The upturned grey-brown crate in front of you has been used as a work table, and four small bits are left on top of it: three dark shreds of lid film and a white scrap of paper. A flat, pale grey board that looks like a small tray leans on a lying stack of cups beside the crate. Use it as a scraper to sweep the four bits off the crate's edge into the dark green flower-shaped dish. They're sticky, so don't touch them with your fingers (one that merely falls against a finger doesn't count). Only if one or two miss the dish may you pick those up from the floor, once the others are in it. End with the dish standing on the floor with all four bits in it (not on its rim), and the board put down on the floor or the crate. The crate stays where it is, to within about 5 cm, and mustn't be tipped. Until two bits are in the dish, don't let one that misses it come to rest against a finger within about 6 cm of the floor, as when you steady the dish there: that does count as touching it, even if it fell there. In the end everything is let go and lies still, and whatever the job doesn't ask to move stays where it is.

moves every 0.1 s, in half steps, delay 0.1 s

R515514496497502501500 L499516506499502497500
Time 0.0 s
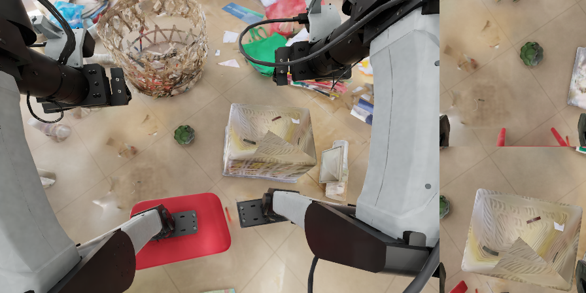C568 R546578330493587549599501513098 L439579312494589546599499514098

R529528494496504503500 L498534513495502496500
R560556487493506505494 L500570527492506489493
R580572481492506507494 L501594538489510486493
R594586474489504508492 L502622546485514480490
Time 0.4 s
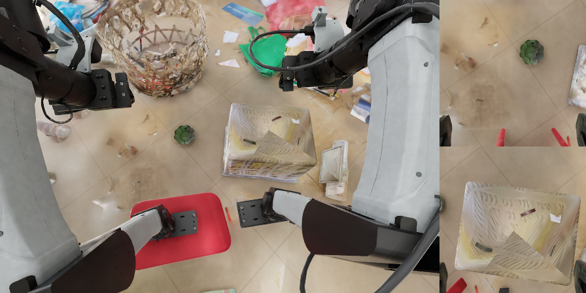C568 R553586329495590543600503506094 L438587315496590543599498513094

R597590473491500509494 L503634548484514477493
R599596474490498511492 L504638546484514477491
R601604480489498513495 L504636546485514475494
R601608480489498513493 L504634546485514475491
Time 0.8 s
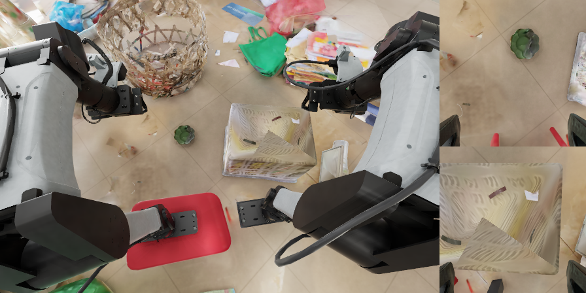C568 R575605323493594535599509495083 L438613325509594533599488507080

R601606480489498513494 L502634547485514475493
R602604478488500512492 L504636546486514473491
R603606479488500512495 L502636546486514473493
R606608478488502512493 L502636546486514473491
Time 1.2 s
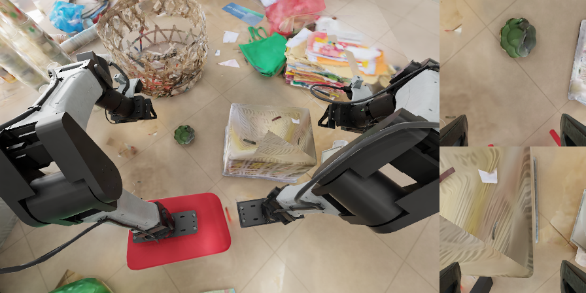C568 R591622319489596527598515489074 L438634332520595523598479503069

R611606478489504510494 L502632552486514473494
R620598482488504506492 L496622564492514476491
R629590485490506502495 L490616575498514477493
R633592482488506501493 L490616575498512477490
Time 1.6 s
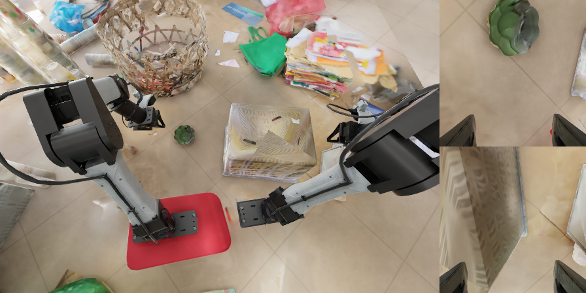C568 R608643315480596518596523481065 L438661338534594507594466500057

R632596479487506500494 L491620573498512477493
R628594479487506500493 L493614570497512479492
R620590478487506500495 L495606562495510478495
R595568482488506501500 L495580551500508482495
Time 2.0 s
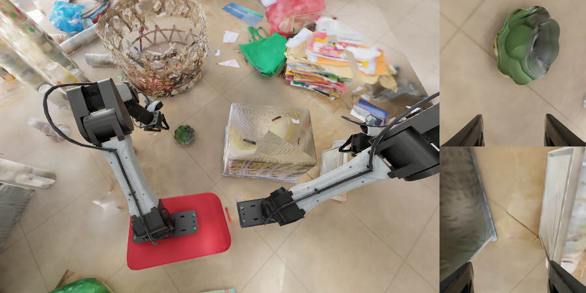C568 R631663311477597510593525473054 L437686348544589496589455497045

R574550485493504501500 L496556545502506486500
R548522492 L498522532507504490500
R530506497 L498502528510502494500
R519496498 L499492520508500493500
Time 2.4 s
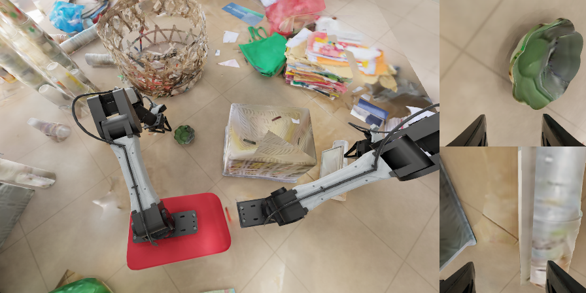C568 R638670309476597507592525469054 L437694351548588493588452496042

R516496499 L499494520507500495500
R514496498 L499496515507500495500
R514498498 L501500512504500495500
R512500497 L501500507
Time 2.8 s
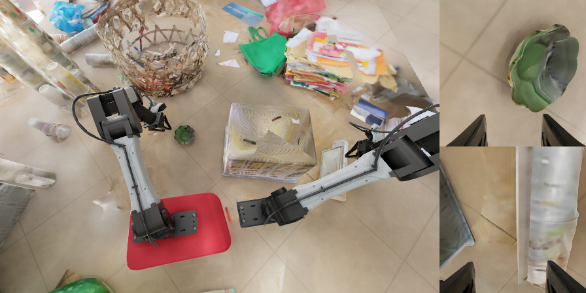C568 R639669310476597507592525470054 L437693353549587495587451494042

R506502496 L500498504
R502502496 L499498502
L496498503
L497498501
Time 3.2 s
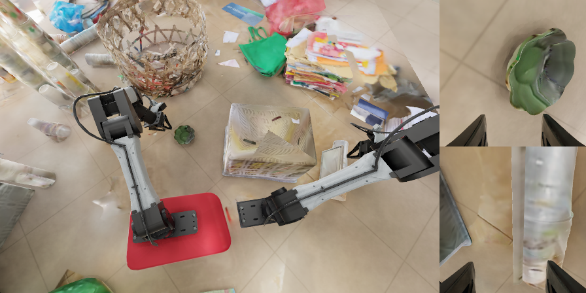C568 R640669309477597508592524471054 L438693353550587496586450494042

L496500500
hold
hold
hold
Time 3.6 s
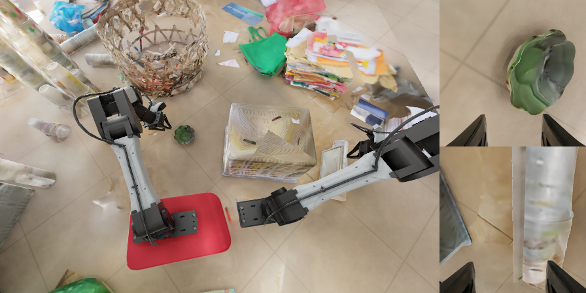C568 R640669309477597508592524471054 L437693354550587496586450494042

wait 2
R487526505 L513524495
R476552508 L526546492
R463574507 L539564488
R454582504497502507500 L552572474491498496500
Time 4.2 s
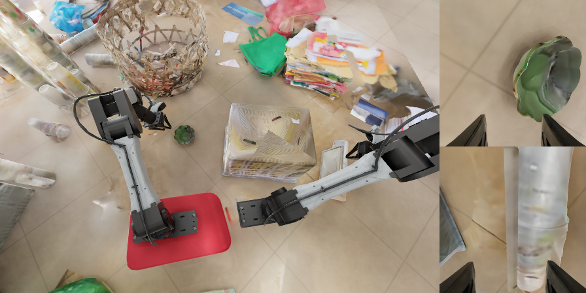C568 R641673309480598509593522471054 L437696355549587499587451492042

R460576505497502507500 L556566476491498496500
R466568506497502507500 L553556481491498496500
R479552503497502505500 L541540484493498497500
R487542500 L534530485495498497500
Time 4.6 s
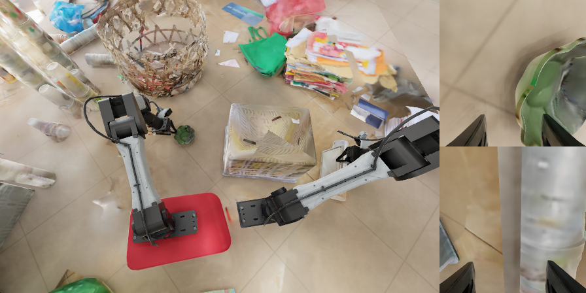C568 R638685309479597508593523470054 L443706353550587497587450493042

R488526501 L526518488
R491514505 L522512486495498497500
R497502510 L520510485495500497500
R497500510 L520510485495500497500
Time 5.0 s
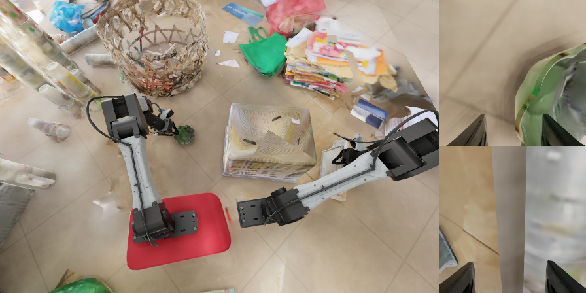C568 R637689309476597507592525470054 L443707353550587498587450493042

R497500510 L520510485495500497500
R497500510 L519510487
R497500507 L516508490
R496500505 L510504494
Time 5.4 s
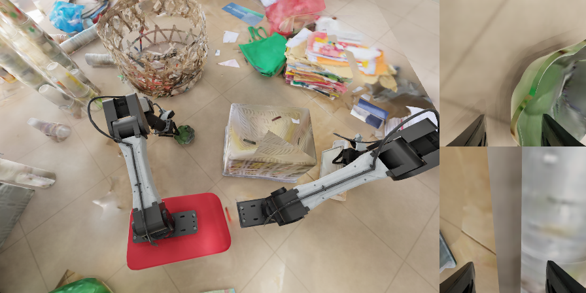C568 R637689309477597508592524470054 L445708352550586496586450494042

R496500505 L504502495
R495500502
R496500500
R496500500
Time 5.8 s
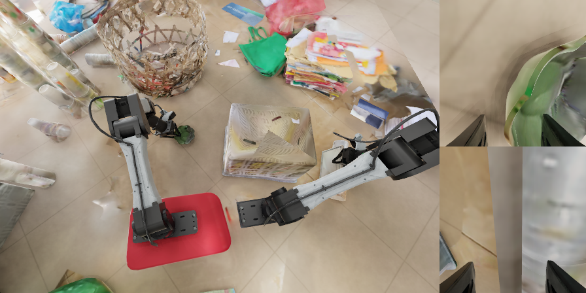C568 R637689309478597508592524470054 L446709351551586495586449495042

R496500500
R496498500
hold
hold
R502496501
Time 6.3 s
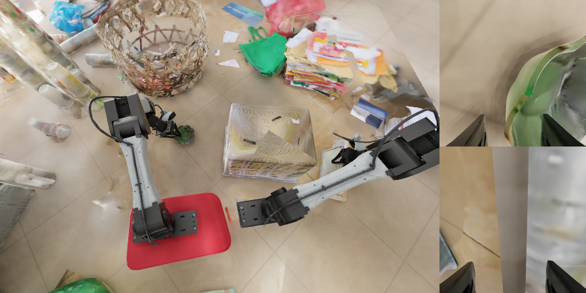C568 R636689309477597507592524469054 L446709351551586496586449495042

R502496501
R502496501
R502496501
R502496501
R502496501
R502496501
R502496501
R502496501
R502496501500500500460 L499498502500500500460
R502496501500500500460 L499498502500500500460
R504498502501500498468 L499498502500500500483
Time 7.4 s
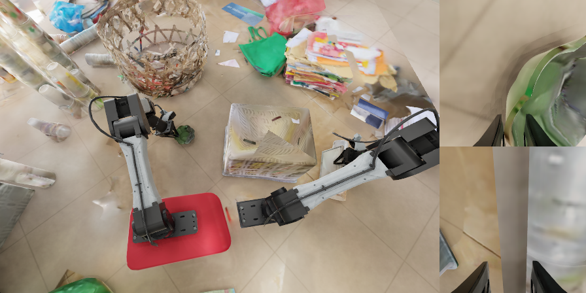C568 R636689309477597507592524469024 L446709351551586496586449495012

R504498502501500498485 L496502500500500504494
R502498501500500500493 L494502499500502504494
R502498501500500500493 L494502499500502504494
R504498502500500500493 L494502499
R509476500 L494486499
R514454498 L495470497
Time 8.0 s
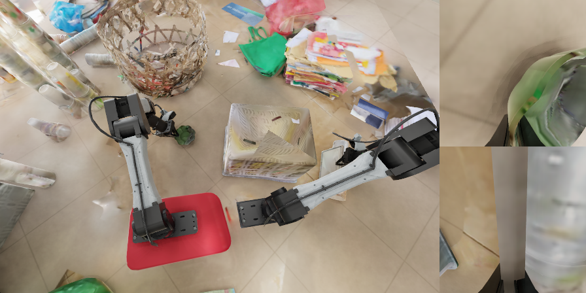C568 R636689309476597507592525469008 L447708351552585496585448495007

R516404499501498494493 L510438489
R523358507503496484493 L524408487
R501324512502490472493 L553390481507500503494
R467322509496484467493 L577392475508498502494
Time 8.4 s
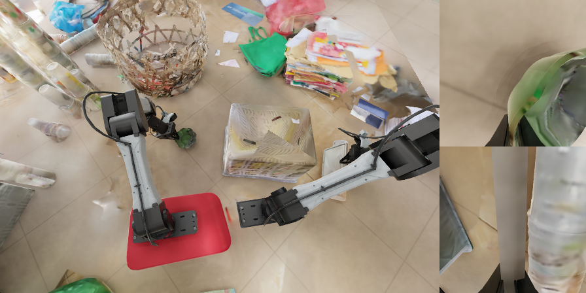C568 R636671309479597508593523470008 L451700345550586494586449495007

R431338505491482469493 L593404454
R419354503485482471493 L599414441
R418360496485484471493 L600418439499494497494
R423358494484486468493 L598416445502492496494
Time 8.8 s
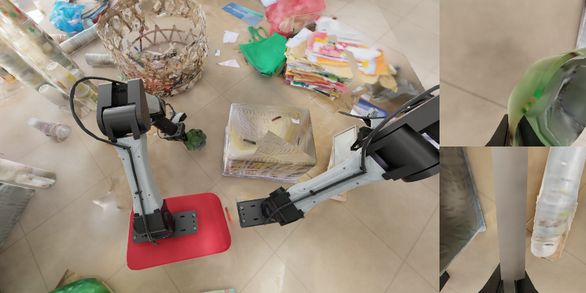C568 R624646312492600505598508480008 L465689336548587493587451492007

R415366492483486465493 L586426459503492495494
R407374491484486464493 L576438468501490494494
R383416486487494467493 L559458484499490493494
R368452483488502470493 L550470493498490495494
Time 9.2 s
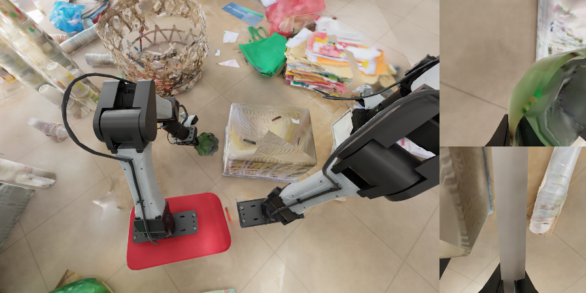C568 R606623314509600501599491492008 L478680327548588494587452491007

R374502480488508479507 L531478504501492494494
R393530482491512482500 L517478506501494494494
R434548484491516487500 L509480509503494495494
R466550488494516488500 L506480510503496495494
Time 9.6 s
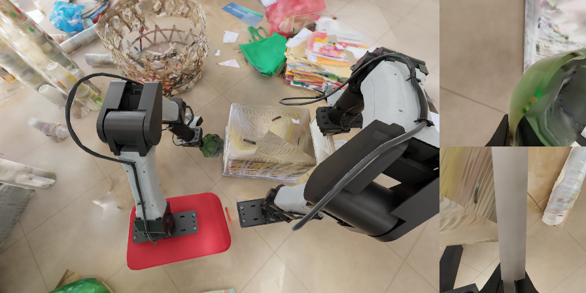C568 R583622313517599498598483496008 L483679325548588494587452494007

R481542493496514489500 L506480510503496495494
R482534491495510491500 L506480512503498495494
R491516496497506492500 L506482510503498495494
R499512493495506496500 L505488509
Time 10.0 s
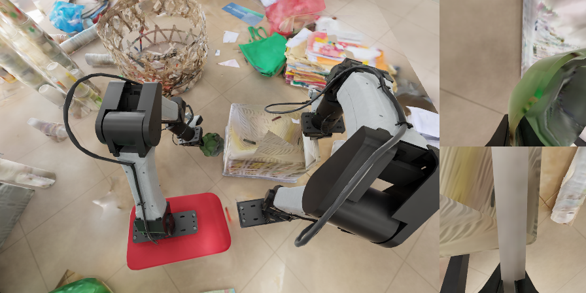C568 R577627313520598497598480492008 L484678326549587495587451494007

R502512492495504497500 L502492505
R502512492496504498500 L500496504
R501512494 L500498504
R501512494 L498498504
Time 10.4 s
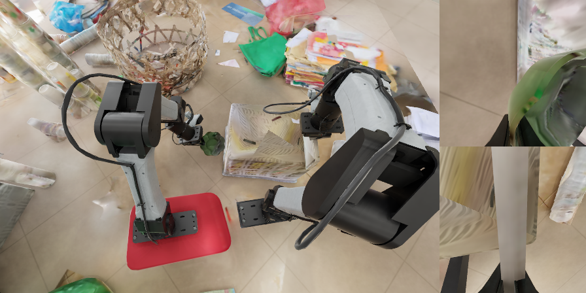C568 R577627312521598497597478491008 L484677327550586496586450494007

R501512494 L498498504
R501512494 L498498504
R501512494 L497498505
R501512494 L497498505
R501512494 L499498506
R501512494 L498500504
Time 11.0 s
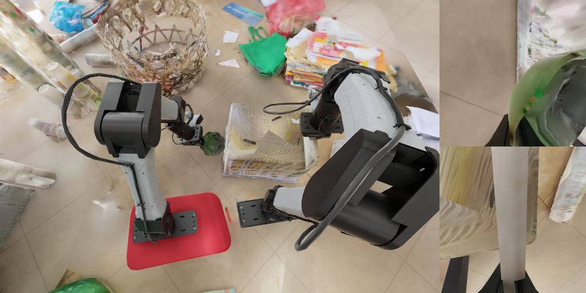C568 R577627312522598497597478490008 L484677327550586496586450494007

R501512494
R501512494
R501512494
R495514496493502501500 L508500502
R491518500490502502500 L518500504
R463518502490502502500 L517500502
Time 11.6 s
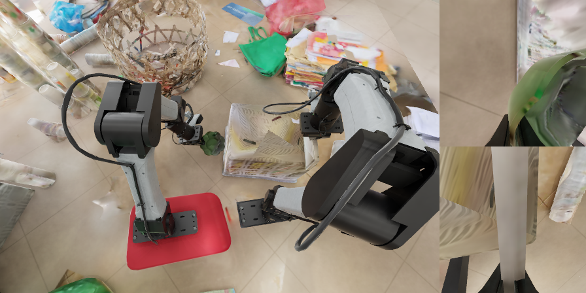C568 R577627313522597497597477490008 L484676327550586496586450495007

R437516503492502503500 L513500502
R411516506493502505500 L511500501
R399516502495504506500 L508500502
R393514502497506507500 L508500502
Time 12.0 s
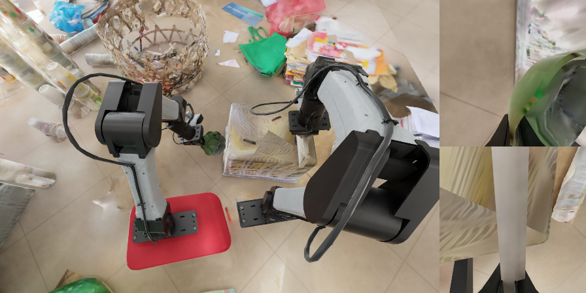C568 R568628315526597496596474493008 L485676327550586496586450496007

R390514503496508509500 L508500502
R388514502496510509500 L507500503
R389514504496512509500 L504500502
R387512510497512512500
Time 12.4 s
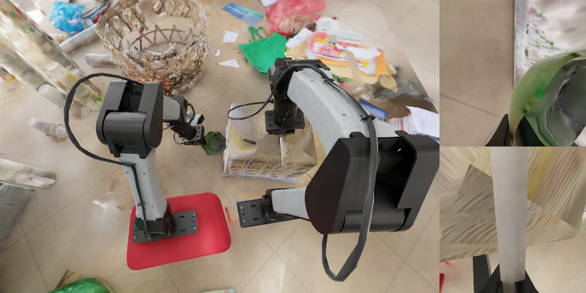C568 R552628315528596496596472495008 L486676327550586495586450495007

R383510513498512514500
R380510513498512514500
R379508513498512514500
R376508514496512513500
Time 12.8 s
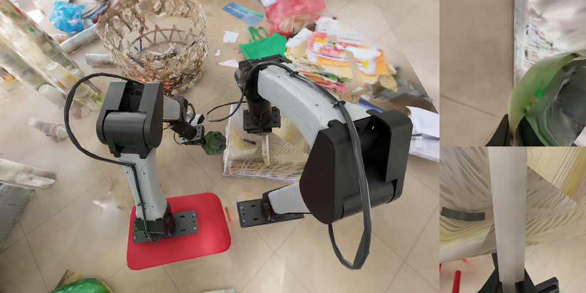C568 R536629317529596496596471495009 L486676327550586496586450495007

R376508514496512513500
R351510515496512513500
R326510516496510513500
R316510518497510521500
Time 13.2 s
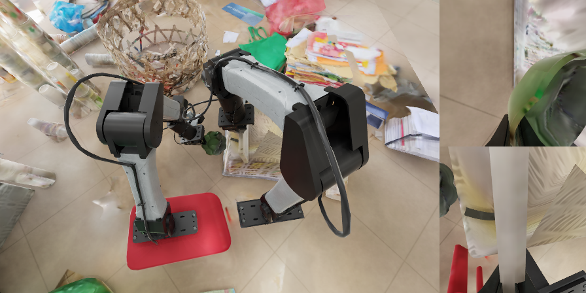C568 R516629319527596496596472495008 L486676327550586496586450495007

R321508516496512527500
R380476509496514536500
R445438504499510535500
R506436514502508523500
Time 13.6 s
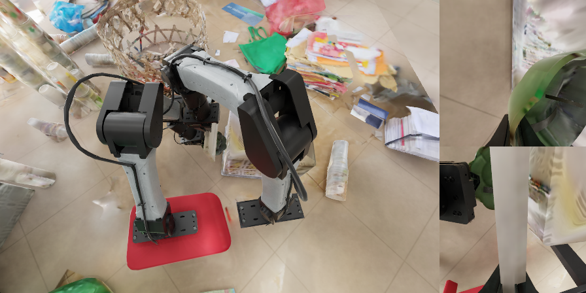C568 R492629320516599493598484494008 L486676327550586496586450495007

R536448522506504514500
R580462532508498506500 L496502500
R617476534504492500500 L488500501
R652484535504490495500 L486500511
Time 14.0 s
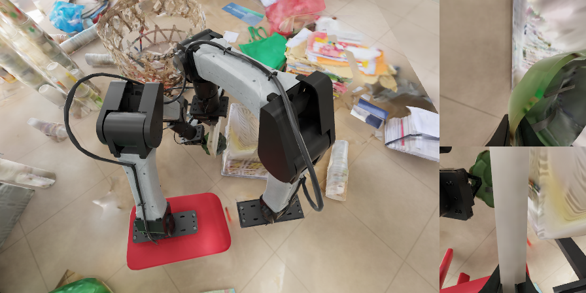C568 R499623322508599493599491487008 L486676327550586496586450495007

R664486537504486491500 L486502520
R670486539505482489500 L486502533
R671488542506478487500 L487510536
R674488539506476487500 L491520538493500501494
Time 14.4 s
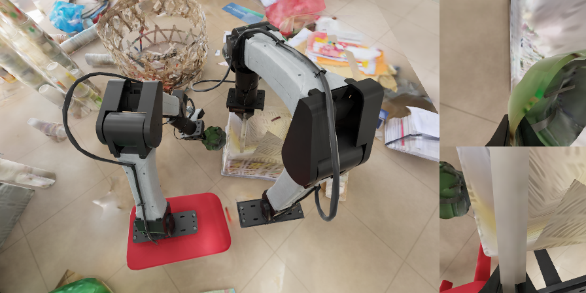C568 R529622329510599493598489485008 L486673334550586500586450492007

R676488536504476487500 L491528538491500500494
R677486534502476486500 L491528533491500500494
R674486535501476485500 L492528531491500500494
R671484542501476485500 L494528522491500500494
